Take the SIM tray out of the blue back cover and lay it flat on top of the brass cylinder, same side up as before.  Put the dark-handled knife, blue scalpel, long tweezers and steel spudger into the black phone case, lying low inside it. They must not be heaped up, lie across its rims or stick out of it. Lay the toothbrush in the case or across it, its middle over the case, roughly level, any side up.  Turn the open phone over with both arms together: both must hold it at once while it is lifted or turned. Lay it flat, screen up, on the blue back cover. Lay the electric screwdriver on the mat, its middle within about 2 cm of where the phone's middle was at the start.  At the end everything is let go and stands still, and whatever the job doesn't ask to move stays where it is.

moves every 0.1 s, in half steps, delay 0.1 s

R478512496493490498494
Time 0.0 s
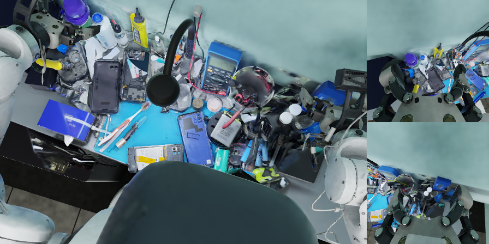C580 R582681298511557581599501486121e603686187 L443675343543556571586500448120e388685241

R457522489487480497494
R422540482476462494484e528466517
R398552477469450492487e531460535
R397558475468448488480
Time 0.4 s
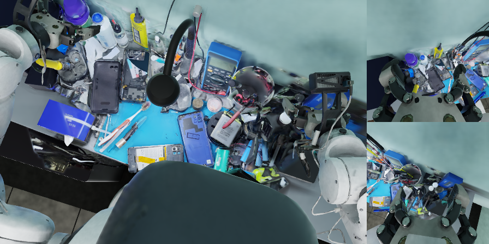C580 R566689294493570571599497513104e606683192 L443675343543556571586500448120e388685241

R395558475468448488486
R392560472470448490477e496488568
R392562470473448491484e495484566
R400568463478448488474
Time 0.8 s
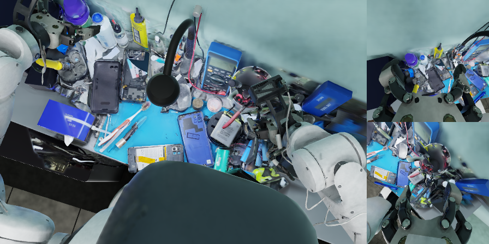C580 R547701288478584550589497545081e605681202 L443675343543556571586500448120e388685241

R401570459482446488482
R406576454484448488472e480500549
R410578452486448487480e479494552
R415586462487446483473
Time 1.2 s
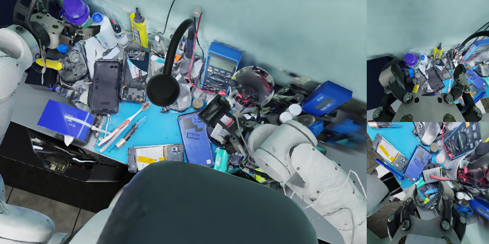C580 R527716279470591529565497576048e601681213 L443675343543556571586500448120e388685241

R415592472486446481482
R432600502484452473486e431494594
R448604531486456464494e416476609
R473580543491466467500
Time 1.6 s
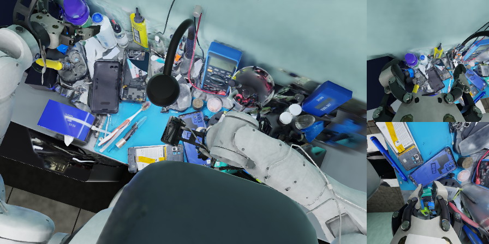C580 R511735276479597508531499595023e590682227 L443675343543556571586500448120e388685241

R483556536494478477500
R496528522497492488500
R500508506e497482518
Re505482511
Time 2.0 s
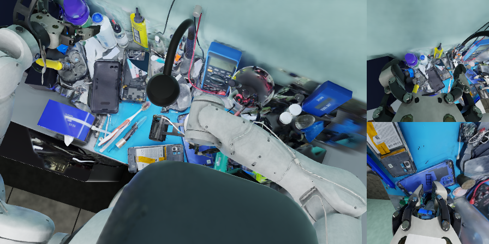C580 R508745282491600502518500598021e578680238 L443675343543556571586500448120e388685241

R505498503
hold
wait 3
R500510500
R500520500
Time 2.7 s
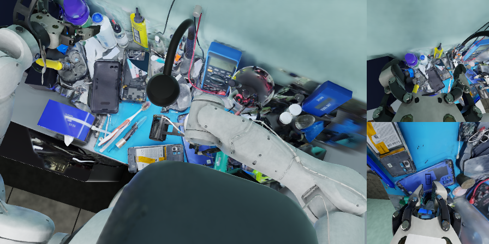C580 R508745282491600502518499598021e579678239 L443675343543556571586500448120e388685241

R500530500e501482512
R499532498e503476518
R505520503
R501514502
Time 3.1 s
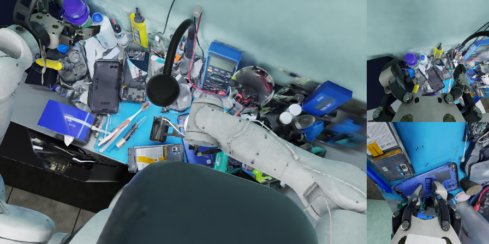C580 R508750282491600502518499598021e579675241 L443675343543556571586500448120e388685241

R498506501500498500484e499484511
R498504501500498500484e501484510
R502502501501498498493
R500500500500500500493
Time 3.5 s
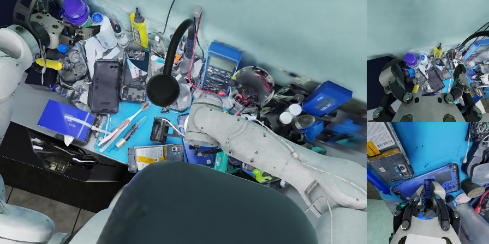C580 R508752282491600502517499598013e579674242 L443675343543556571586500448120e388685241

R500500500500500500493
hold
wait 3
R500488506500510500490
R501476510500522500490
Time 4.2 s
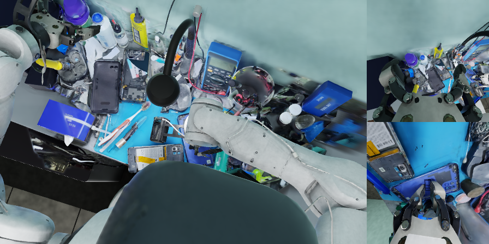C580 R508751282492600502519499598013e579673242 L443675343543556571586500448120e388685241

R502460531500542500490
R505452546501556502490e496462524
R506458565502558501490e490454532
R516468579503552497490
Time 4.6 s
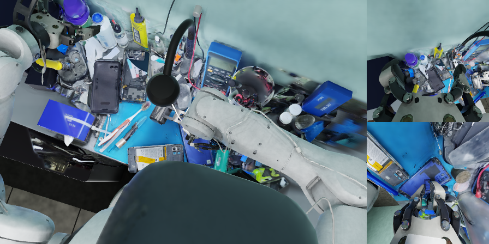C580 R509744288492600504550500586013e579670245 L443675343543556571586500448120e388685241

R511484576502532499490
R510494572500514500490
R506504552e473472522
R504510536e481472520
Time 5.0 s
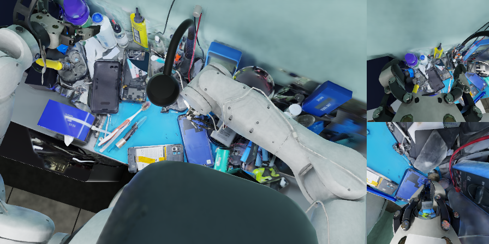C580 R511742302494600506567500575013e574666249 L443675343543556571586500448120e388685241

R507512519
R502510508
R498506501500500500514
R498504499500500500512
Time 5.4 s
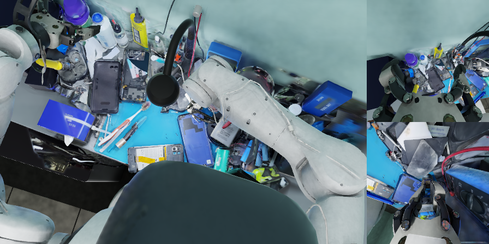C580 R512744306494600507567499574015e572662251 L443675343543556571586500448120e388685241

R498502499500498500508e500484506
Re502484506
hold
hold
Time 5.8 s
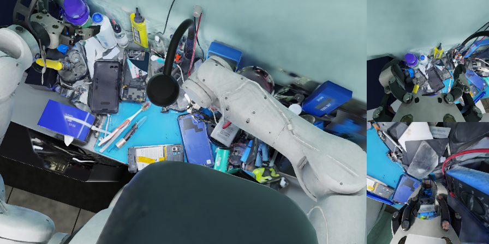C580 R512744306494600507567499575023e571661252 L443675343543556571586500448120e388685241

hold
hold
hold
hold
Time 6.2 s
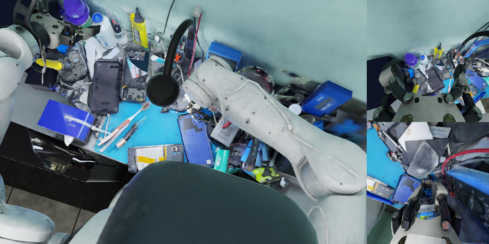C580 R512744306494600507567499575023e571661252 L443675343543556571586500448120e388685241

hold
R500492494
R499482488
R494482450496492501500 Le478480496
R489486416492486502500 Le472476495
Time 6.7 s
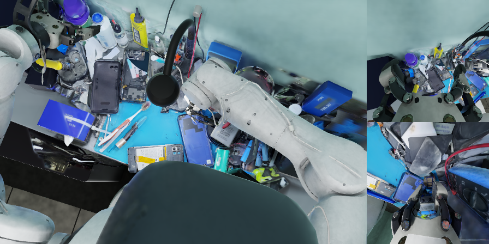C580 R511742303494600506566500575023e573661251 L443675343543556571586500448120e387685241

R487488387488482503500e544480488 L499516488495502505495
R490488374485482506500e544476488 L504524478493502504495
R507462384482486511509 L508542460488504508486
R518438395476492519509 L510556447484506511489e463470471
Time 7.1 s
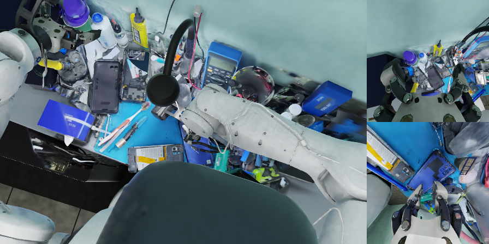C580 R509739280490599495557510581025e583658248 L443679340542560569585501447114e384683239

R529412417473500528517 L511562443482506511483e456460469
R534400430469506531513e584460443 L509564443483506513489
R543396444457522533519e577458441 L511564441483508513483
R547396454447532532513 L512562440480508512489
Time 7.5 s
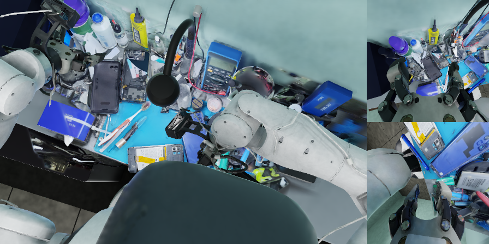C580 R514722260469591471553542574045e598654238 L445691329539570559583501444094e379678234

R547408466442542529518 L511562441480506512483e464454489
R542418474439546525512 L511562443483506513489e460446492
R539428477436546522516e539490446 L510566439483508515484
R536432480438546522510e536486444 L512564439482508511489
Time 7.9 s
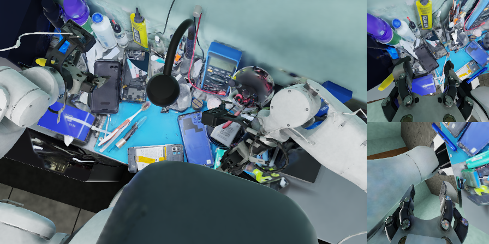C580 R522702251440562449556578529067e609652225 L447703318534581548580502440075e374673232

R539438489438546517514 L512564439480506512484e477460508
R536440494436548518509 L512562440480504512489e476454519
R531448506436550516511 L512562439483506513486
R529452515437552513507 L514562438485506513491
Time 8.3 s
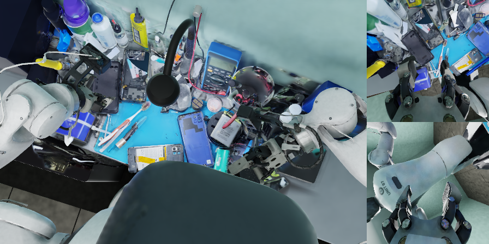C580 R529688249416527452544585471084e615651212 L449716306529589536578501437056e371668233

R525456528438554509508 L514560438484504511488
R520460534438554509505 L514560440482504511492e497482532
R517464545440554507506 L516558439485504513489e500488537
R516468551441554504500 L513558442487502514493
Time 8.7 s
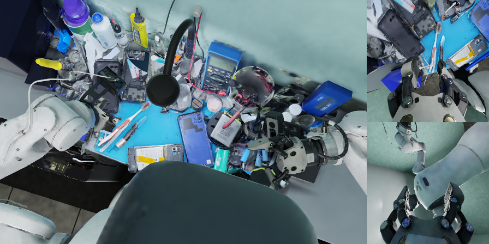C580 R533678257401504483516561423093e619651198 L452728293522594525576500435042e372668236

R516466556442552502500 L516558439485502513490
R513466554440552502500 L516558439484500511493
R509472541457540502500 L512546453488500508494e511506524
R507478525469528502500 L507534465491500505500e504492528
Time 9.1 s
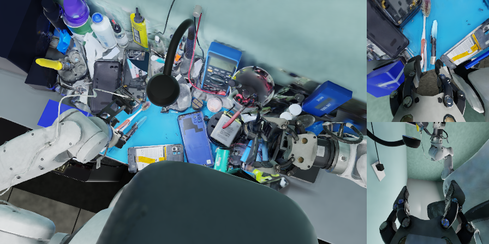C580 R536672269402503521480522405096e621647185 L456739282514598516575500434031e376673239

R503486512485514500500 L495518489
R500494500 L493508496
L492504500
L492504500
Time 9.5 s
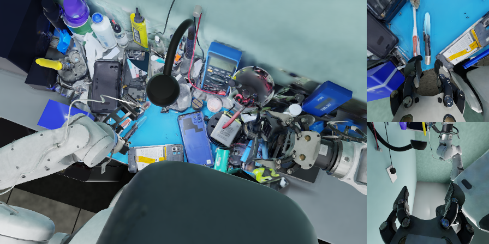C580 R537670272405505529472513405096e621645181 L457742279513598513574499433029e376673242

L492504500
L492502500
L493502498
L498502499
hold
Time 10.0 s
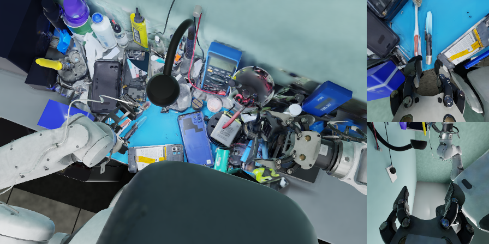C580 R537670272405505529472513405096e621645181 L456742279512598514575500433029e376672242

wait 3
L500516500500502500500
L502530499500504500500
L501538498
L501540498e507504509
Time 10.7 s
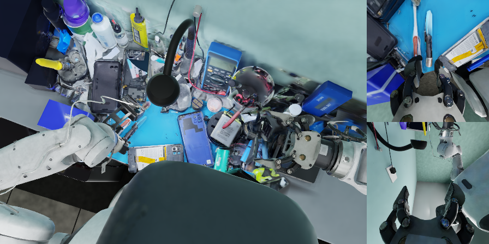C580 R537670272405505529471513405096e621645181 L456746279512598514574500432029e376673242

L499532498e503498512
L496520501
L499508502501500502480
L500502500500502500480
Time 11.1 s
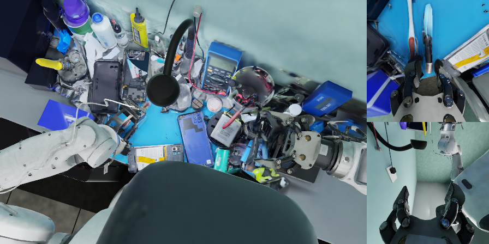C580 R537670272405505529471513405096e621645181 L456752279512598513574500432026e377673243

L502500499500500500486
L501500502500500500486
L500500500500500500486
hold
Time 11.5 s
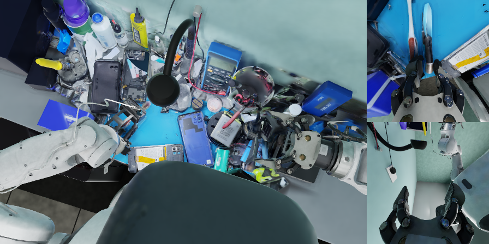C580 R537670272405505529471513405096e621645181 L456752279512598513574500432023e377673243

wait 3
L500482500
L500466500
L497442519500492500490
L490426538498482501490
L481444580498462501490e503478541
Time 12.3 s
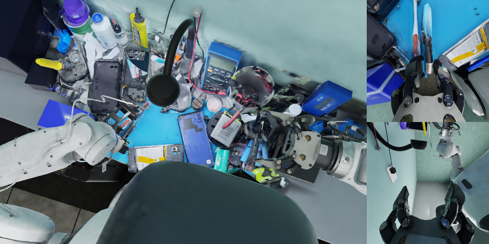C580 R537670272405505529471513405096e621645181 L455744280511599511577499436023e377671245

L470468608499446502490e513488548
L460484625497440505490
L465492622495438504490
L470510610497444503490
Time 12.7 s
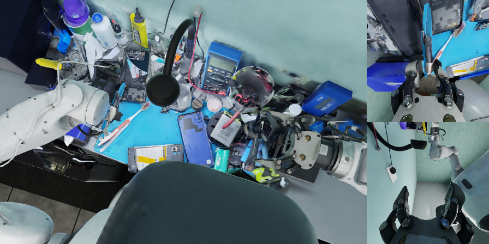C580 R537670272405505529471513405096e621645181 L448738303503599510597499476023e380670254

L475522596498450501490e533504543
L487540551498472501490e520500528
L492550523501494502490
L501542498
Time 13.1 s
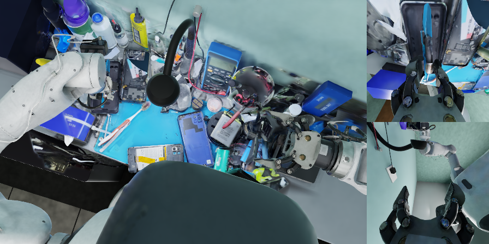C580 R537670272405505529471513405096e621645181 L445744316500599510600500497023e385672259

L499524496
L501510498500500500514
L501504498500500500508e497494505
L502500499500500500505e497492505
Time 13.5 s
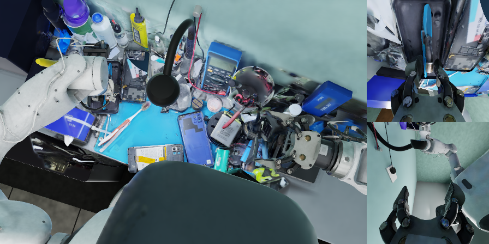C580 R537670272405505529471513405096e621645181 L445749315501600509600500497028e386674258

L499498504
hold
hold
hold
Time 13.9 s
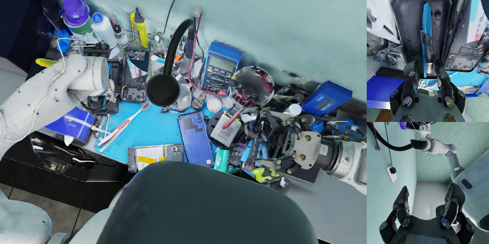C580 R537670272405505529471513405096e621645181 L445749315500600509600500497031e386673259

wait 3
L500490500
L500480500
L505454495505516496500
L510432491513530494500
L523452471521544492500e455454479
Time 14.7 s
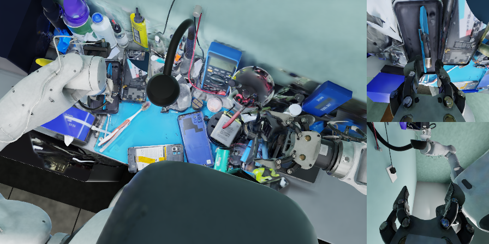C580 R537670272405505529471513405096e621645181 L446742315503599512599498489031e383670258

L537482452522554490500e456460469
L538502435520558490494
L540506435520558490494
L541512432520556490494
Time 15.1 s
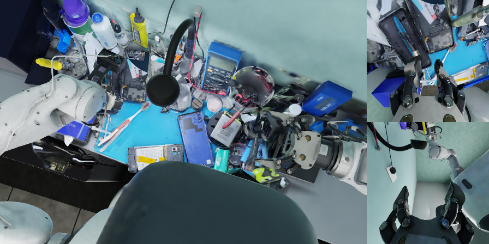C580 R537670272405505529471513405096e621645181 L453738307518595525587496451028e375663253

L541516432520556490500
L527526447513540494500
L511534466506520498500
L504524484500508500500
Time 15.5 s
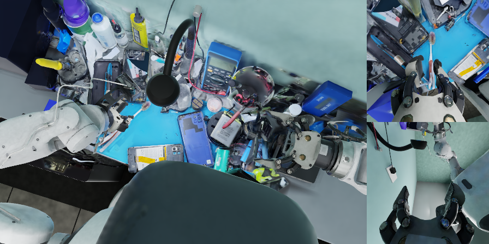C580 R537670272405505529471513405096e621645181 L461741297533590529566500425024e371658249

L500510492
hold
hold
hold
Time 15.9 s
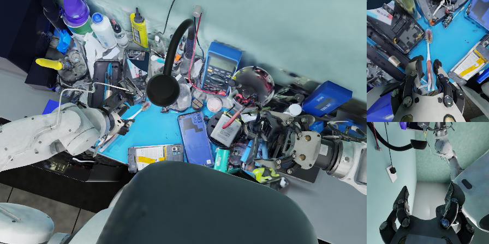C580 R537670272405505529471513405096e621645181 L461743296534590528564500424024e372660249

L500512500
L500526500
L501534498
L501536496
L501528496
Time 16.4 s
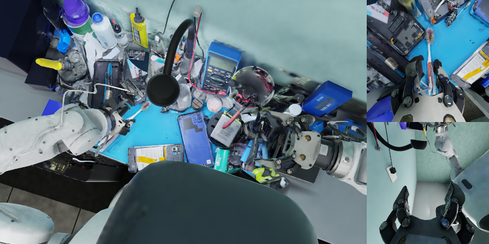C580 R537670272405505529471513405096e621645181 L461748296533590529564500424024e373662248

L500520494
L501510496500502500476
L501504496500502500476
L501502498499500498489
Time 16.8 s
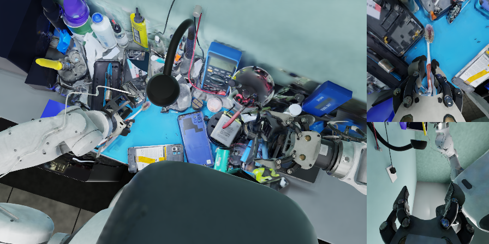C580 R537670272405505529471513405096e621645181 L461751296533590528564500423011e373664248

L499502498499500498490
L498502499500500500490
L498502499501500502490
hold
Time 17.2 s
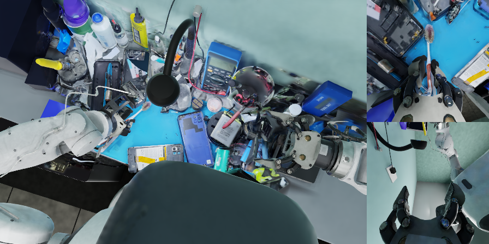C580 R537670272405505529471513405096e621645181 L461751296534590528564500423010e373664248

hold
hold
hold
L501496498
L501490498
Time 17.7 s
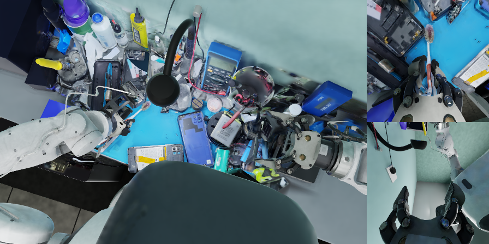C580 R537670272405505529471513405096e621645181 L461751296534590528564500423010e373664248

L507480494499484498490
L512472492502468499490
L513448501502476499490
L506426515501488498490
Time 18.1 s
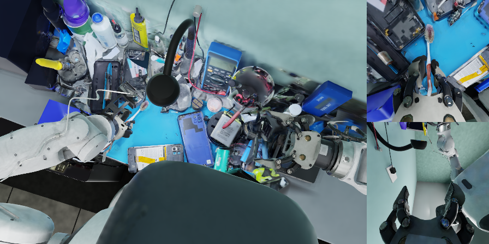C580 R537670272405505529471513405096e621645181 L462747294529590531574500433010e374664248

L484436569506472498490
L470460608508450498490
L465478626508440498490
L465486628508438498490
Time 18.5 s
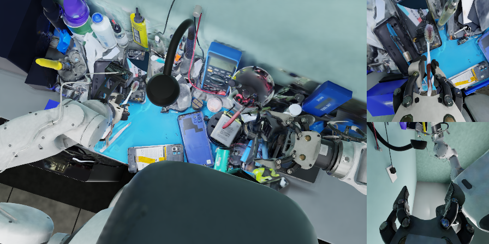C580 R537670272405505529471513405096e621645181 L457738307519590539590500455010e375666250

L466494624506440498490e553562520
L469500619506444498490e563562524
L482524576503464497490
L492544540504484499490
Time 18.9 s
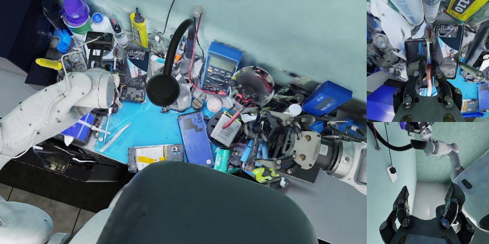C580 R537670272405505529471513405096e621645181 L450739329502589546600501494010e385677254

L496538514
L499522502e517528481
L502506506502500499514e515526481
L504502501499500498509
